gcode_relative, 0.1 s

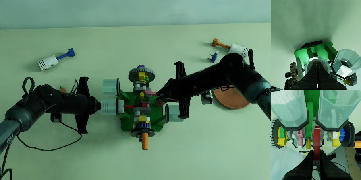R 323 -62 188, 2 73 -69, -100 2 0, 10. L 321 130 122, 25 -51 -83, 95 -2 30, 0. Camera 18 12 855, 44 0 -90, -2 -100 -1

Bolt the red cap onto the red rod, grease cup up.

T1 G91 G1 X-0.5 Y0.8 Z-1.9 A0.0 B0.0 C0.0 S0.0
